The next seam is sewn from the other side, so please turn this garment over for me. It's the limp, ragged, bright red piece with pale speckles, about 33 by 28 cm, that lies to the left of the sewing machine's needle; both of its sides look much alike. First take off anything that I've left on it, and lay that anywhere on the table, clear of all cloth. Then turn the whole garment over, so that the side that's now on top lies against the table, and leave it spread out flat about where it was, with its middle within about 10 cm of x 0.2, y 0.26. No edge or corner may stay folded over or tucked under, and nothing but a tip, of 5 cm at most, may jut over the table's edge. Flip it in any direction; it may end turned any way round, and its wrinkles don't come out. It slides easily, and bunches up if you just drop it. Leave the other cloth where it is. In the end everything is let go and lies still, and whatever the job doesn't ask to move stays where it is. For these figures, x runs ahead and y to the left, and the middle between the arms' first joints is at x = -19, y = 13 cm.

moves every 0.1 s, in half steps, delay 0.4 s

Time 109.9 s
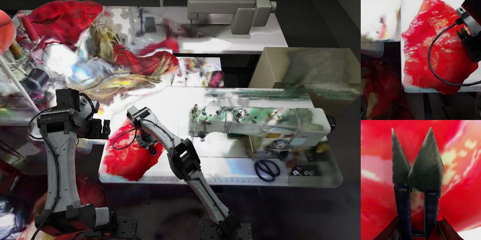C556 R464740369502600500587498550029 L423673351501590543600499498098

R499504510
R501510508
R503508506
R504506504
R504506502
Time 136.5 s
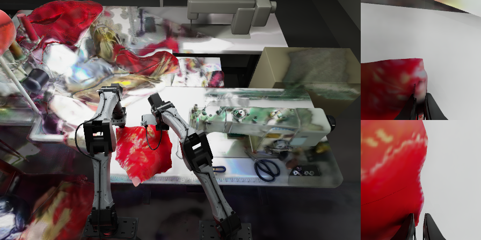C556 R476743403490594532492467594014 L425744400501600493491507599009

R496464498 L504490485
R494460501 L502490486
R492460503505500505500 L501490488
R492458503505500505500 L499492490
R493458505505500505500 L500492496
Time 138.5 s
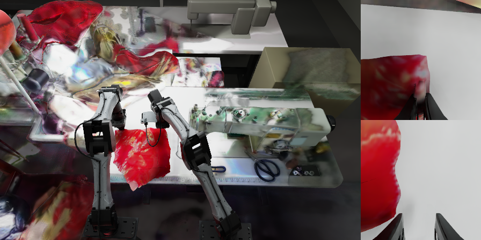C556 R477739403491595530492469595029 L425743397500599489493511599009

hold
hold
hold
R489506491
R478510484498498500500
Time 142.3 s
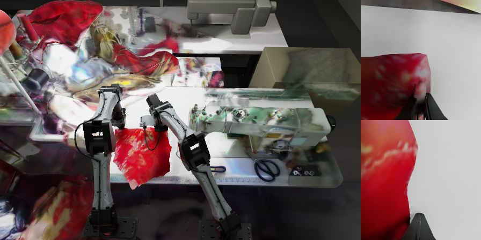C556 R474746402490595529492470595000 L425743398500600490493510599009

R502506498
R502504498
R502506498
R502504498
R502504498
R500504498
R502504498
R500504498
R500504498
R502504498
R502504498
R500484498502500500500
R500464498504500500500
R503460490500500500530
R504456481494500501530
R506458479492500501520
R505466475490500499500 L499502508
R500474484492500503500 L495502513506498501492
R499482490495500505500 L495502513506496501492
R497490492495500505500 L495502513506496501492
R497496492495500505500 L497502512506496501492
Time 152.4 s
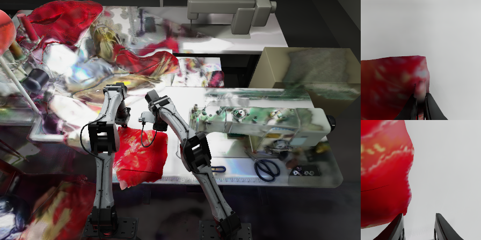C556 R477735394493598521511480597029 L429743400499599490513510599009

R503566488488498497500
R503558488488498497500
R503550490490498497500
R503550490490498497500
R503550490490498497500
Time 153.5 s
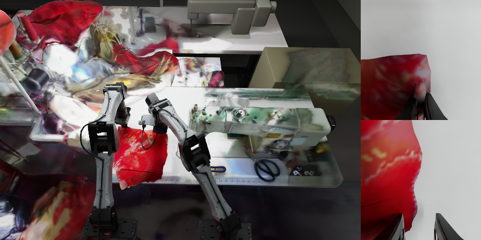C556 R476743393494598516510484598029 L429743400499599490513510599009

R504510496
R503510494
R503510490
R502510486
R502510486
R503510488
R503510488496502496471
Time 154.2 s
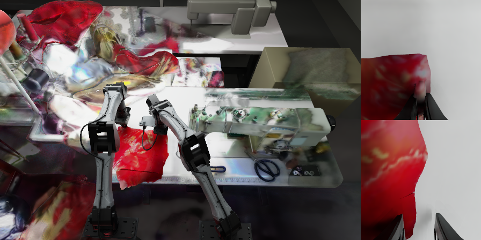C556 R476744393493598516510485598029 L429743400499599490513510599009

R503510488496502496471
R503508492498502496488
R505508491498502496492
R505506491498502496492
R507506491498502496492
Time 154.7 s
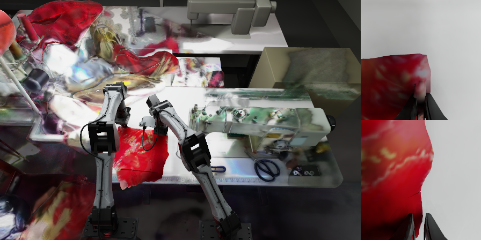C556 R476744393492598516510485598009 L429743400498600490513510599009

R507506491
R507506493
R507506491497500494492
R507506491497500494492
R507506493497500494492
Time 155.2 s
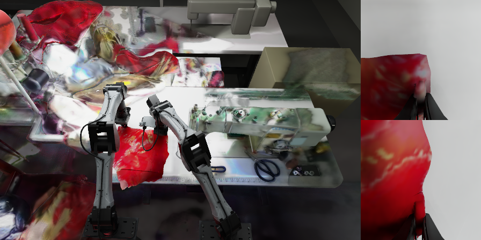C556 R476744393491598517510484598009 L429743400498600490513510599009

R509506493497500494492
R509506493497500494492
R507506493497500494492
R507506493497500494492
R507506493497500494492
R506482497508500497492 L500482500510498499492
R504460502518498498492 L500466498518498498492
R505434507532496496492 L502440504532496496492
R502410520544494497492 L502422518542496495492
R500382536556494497492 L502414532552496496492
R500354550566494498492 L501412542558496497492
R501338558572494498492 L498410553562494499492
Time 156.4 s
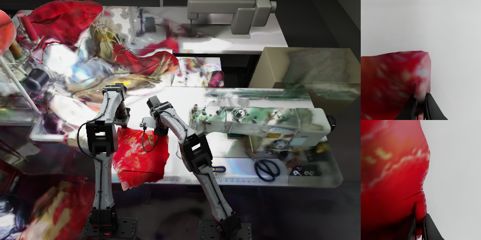C556 R477744390492598520510481598009 L429737397500600496512504599009

R498364549558494499492 L497436557550496498492
R498368549558494497492 L497430559552494498492
R499368544558494497492 L497428557554494498492
R502360538564494495492 L498412551560494497492
R501340540570494496492 L496390555566494496492
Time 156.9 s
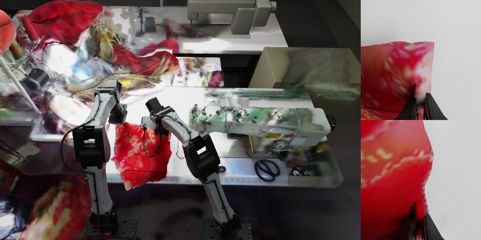C556 R478729394493589545506455589009 L430721397502598522510478597009

R500356536558496497492 L495408557556494497492
R500356534558496497492 L495406561558494497492
R501354530558496497492 L495400559560494497492
R503344524562496495492 L496384553564492497492
R503312524566498496492 L496348551570494498492
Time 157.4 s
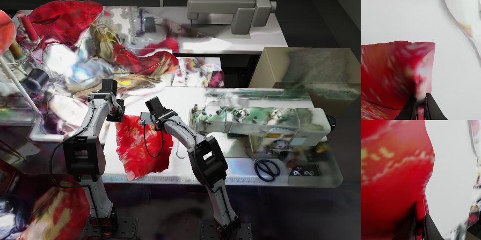C556 R479715400492574567502433574009 L431708398502589545507455589009

R504334520554500500492 L496366553560494499492
R506324515554500500492 L496352551562496499492
R507320509554500498492 L495346545562496499492
R507352505546502499492 L495376541550496498492
R508332501550502500492 L496352537556496499492
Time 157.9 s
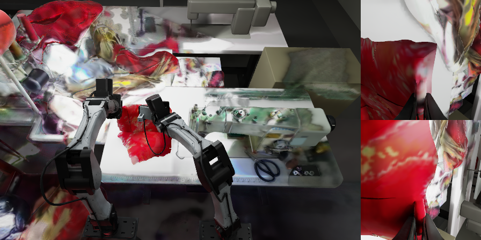C556 R479697404490553584499415553009 L431692400502575566504434575009

R512316501555502502492 L498332534562496499492
R512336499547504503492 L496352535556496499492
R514314496553504504492 L496324533562496499492
R513342494543506505492 L494352533554496500492
R513366492535506504492 L496374533546496501492
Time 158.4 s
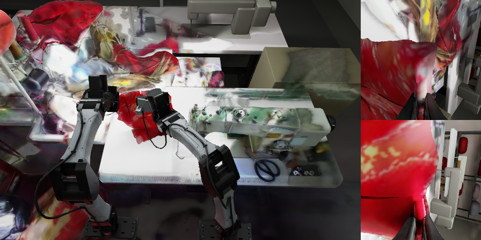C556 R478682406488538592495407537008 L431679401502564577502423564009

R515388490527506505492 L496398531540496501492
R515402488523506505492 L493412529536496502492
R514404486523506505492 L491414529534496502492
R514406486521506506492 L491414529534496502492
R515414488519506506492 L493418527532496502492
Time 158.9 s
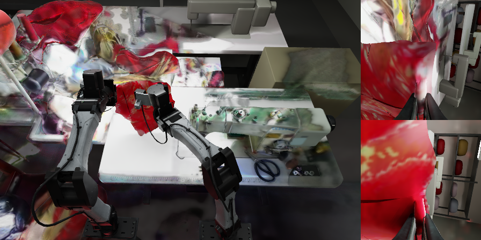C556 R478671407488525596495403525008 L431668402502554584501416554009

R513432492515504506492 L495436523528498501492
R510462497509504505492 L494460517518498502492
R504490502 L497482510510498501492
R500504504 L497496506
R500506504 L496502504
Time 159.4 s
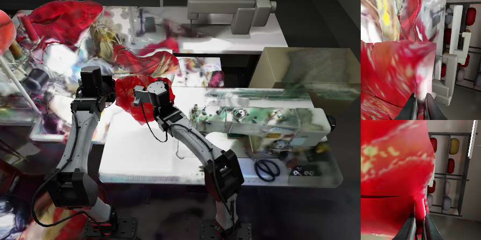C556 R479659406489517598496401516008 L431658405501543590501410543009

R500508504 L496504502
R500508504 L496506500
R500510504 L496508500
R500510502 L496508500
R498510502 L496508500
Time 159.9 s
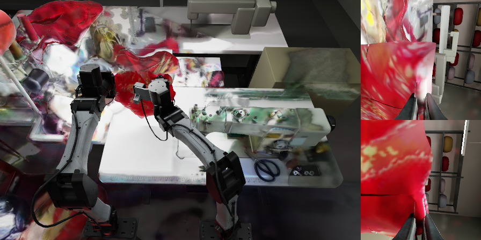C556 R479658405489515598497401515008 L431656406501539592501408539009

R498510502 L496508500
R498510502 L498508500
R500510502 L498508500
R500510502 L498508500
R500510502 L498508500
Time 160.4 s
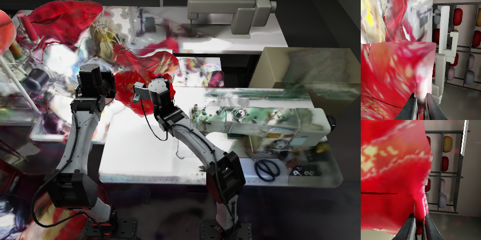C556 R479657405489515598498401515008 L431656406501539592501408539009

R498510502 L498508500
R498510502 L498508500
R498508502 L498506500
R498506500 L498504500
R498504500
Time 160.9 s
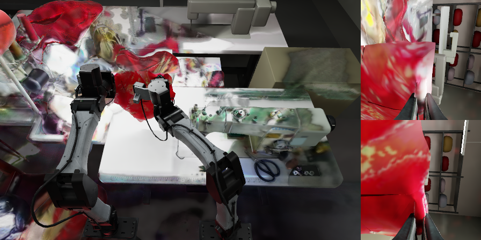C556 R479658405489515598498401515008 L431656406501539592501408539009

hold
hold
hold
hold
hold
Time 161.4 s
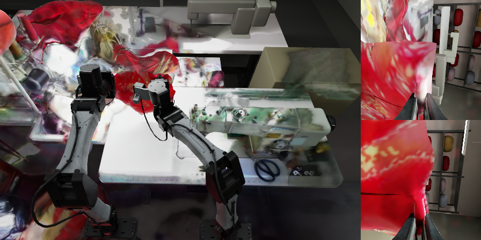C556 R479658406489515598498401515008 L431656406500540592501408540009

hold
hold
hold
hold
hold
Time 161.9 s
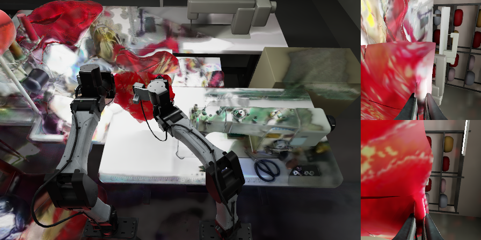C556 R479659405489515598498401515008 L431656406500540592501408540009

hold
hold
hold
hold
hold
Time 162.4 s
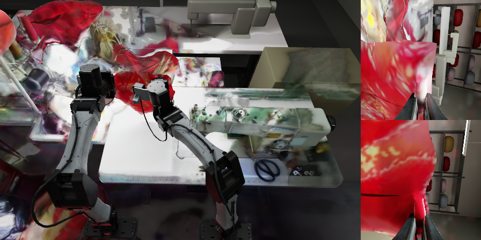C556 R479659405489516598497401516008 L431656406500540592501408540009

hold
hold
hold
hold
hold
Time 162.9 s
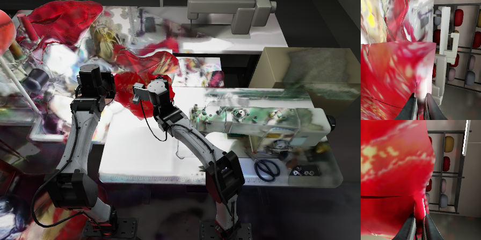C556 R479659405489516598497401516008 L431656406500540592501408540009

hold
hold
hold
hold
hold
